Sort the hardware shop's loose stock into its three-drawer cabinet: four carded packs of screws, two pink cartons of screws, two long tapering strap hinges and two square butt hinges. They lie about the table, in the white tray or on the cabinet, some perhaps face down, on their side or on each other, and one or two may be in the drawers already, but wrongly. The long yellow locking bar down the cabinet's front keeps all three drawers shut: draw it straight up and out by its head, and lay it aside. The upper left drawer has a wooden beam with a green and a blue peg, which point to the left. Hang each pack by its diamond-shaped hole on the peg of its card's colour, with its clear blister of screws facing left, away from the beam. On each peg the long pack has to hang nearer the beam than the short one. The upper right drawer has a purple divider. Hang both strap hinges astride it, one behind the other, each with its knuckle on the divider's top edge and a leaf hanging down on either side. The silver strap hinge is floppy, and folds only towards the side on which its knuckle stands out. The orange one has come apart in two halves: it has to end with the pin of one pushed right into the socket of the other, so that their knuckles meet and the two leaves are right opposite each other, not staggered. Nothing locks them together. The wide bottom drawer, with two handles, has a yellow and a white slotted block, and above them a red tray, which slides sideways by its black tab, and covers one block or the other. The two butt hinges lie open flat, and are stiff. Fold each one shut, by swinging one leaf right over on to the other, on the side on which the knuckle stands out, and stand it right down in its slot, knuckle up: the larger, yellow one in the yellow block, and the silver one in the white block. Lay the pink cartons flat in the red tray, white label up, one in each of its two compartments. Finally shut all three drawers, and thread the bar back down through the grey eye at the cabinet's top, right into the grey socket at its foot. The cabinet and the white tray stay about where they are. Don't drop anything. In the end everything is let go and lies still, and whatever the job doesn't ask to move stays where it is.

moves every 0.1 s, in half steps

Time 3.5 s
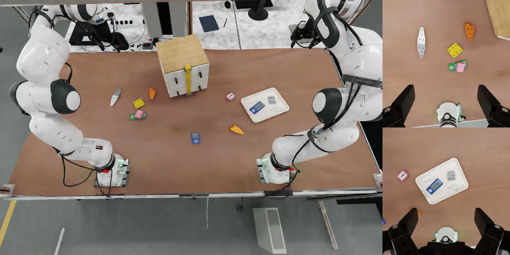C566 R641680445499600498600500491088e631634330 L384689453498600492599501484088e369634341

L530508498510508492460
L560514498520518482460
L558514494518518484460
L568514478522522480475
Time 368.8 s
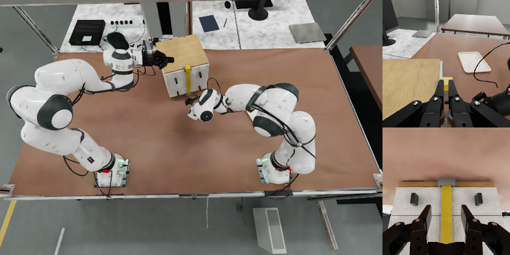C566 R497771432478561576404500472050e578653337 L470698447591532526528499404009e370632330

hold
hold
hold
hold
L500502500500500500540
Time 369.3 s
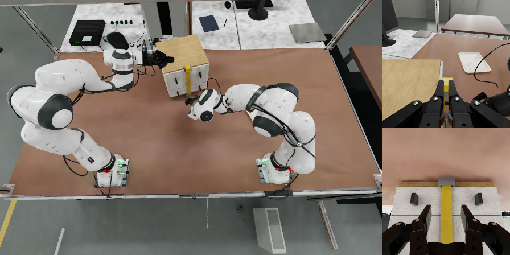C566 R497771432478561576404500472050e578653337 L471698448591532526528499404009e370632330

L500502500500500500540
L500502500500500500540
L500500500500500500538
L500500500500500500526
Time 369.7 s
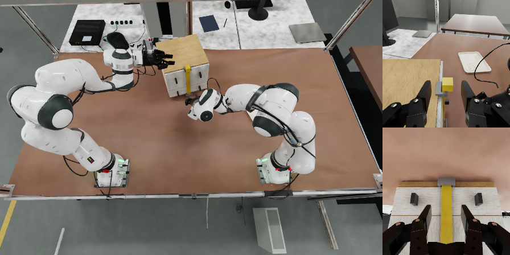C566 R497771432478561576404500472050e578653337 L471698448591532526528499404052e370632330

L500500500500500500514
hold
hold
hold
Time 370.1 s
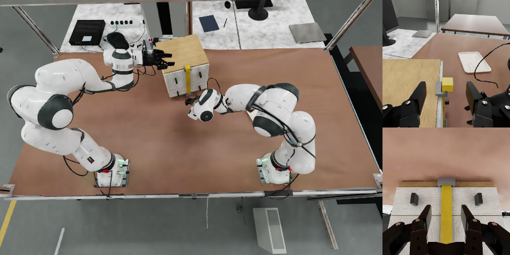C566 R497771432478561576404500472050e578653337 L471698448591532526528499404060e370632330

hold
hold
hold
hold
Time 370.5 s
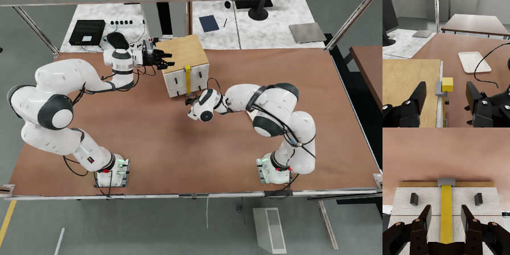C566 R497771432478561576404500471050e578653337 L471698448591532526528499404060e370632330

hold
hold
hold
hold
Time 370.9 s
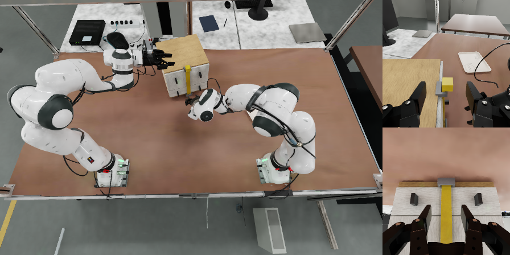C566 R497771432477561576404500471050e578653337 L471698448591532526528499404060e370632330

hold
hold
hold
hold
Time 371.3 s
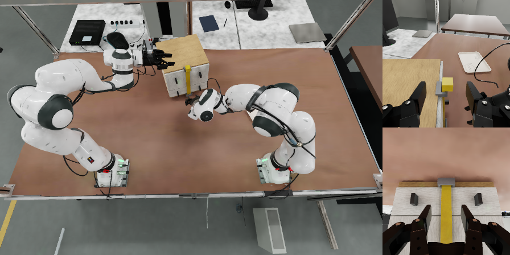C566 R497771432477561576404500471050e578653337 L471698448591532526528499404060e370632330

done
